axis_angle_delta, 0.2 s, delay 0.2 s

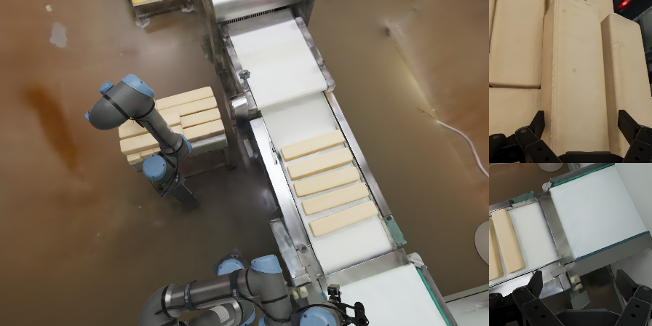R 235 -596 504, 34 -32 -88, -65 -76 2, 88. L 114 632 20, 25 -52 -82, -34 -84 43, 87. Camera 107 -262 1493, 19 24 -95, 78 -62 0

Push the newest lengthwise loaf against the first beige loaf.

left position: -0.7 -1.9 0.0; rotation: 0.90 -0.43 0.10 0.1; gripper: 8.7
